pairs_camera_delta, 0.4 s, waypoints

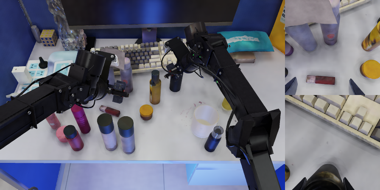R 123 -82 840, -29 19 94, 82 -45 35, 43. L -102 -24 711, 23 -9 97, 95 25 -20, 62. Camera 710, -1 -60 -80

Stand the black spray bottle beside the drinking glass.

R: position x=+0 y=-5 z=-3 rotation rx=+0.7 ry=-0.2 rz=+0.2 grip=-43 | L: position x=+0 y=+0 z=+0 rotation rx=-0.1 ry=-0.1 rz=+0.1 grip=+1
